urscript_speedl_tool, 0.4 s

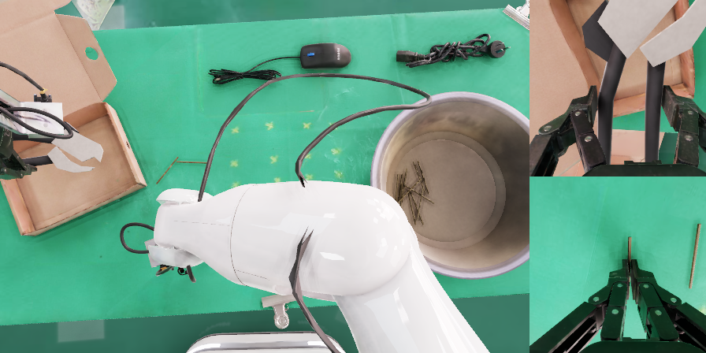R -88 941 30, 0 100 0, -31 0 95, 3. L -395 776 171, -4 100 2, 14 2 -99, 64. Camera 953, 0 99 16, 100 0 0

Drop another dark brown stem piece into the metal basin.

speedl(in_tool([-0.010, -0.002, -0.013, 0.01, 0.00, -0.01]), a=5) # right
rq_move(255) # right
speedl(in_tool([0.000, 0.000, 0.000, 0.00, 0.00, 0.00]), a=5) # left
rq_move(196) # left
